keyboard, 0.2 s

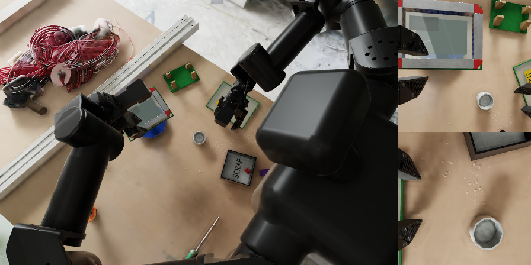R 106 954 314, -13 98 -18, -84 -2 54, 60. L -194 794 246, 22 97 13, 54 -1 -84, 33. Camera 964, 0 96 27, 100 0 0

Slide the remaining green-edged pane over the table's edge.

R> d13 w10 q4
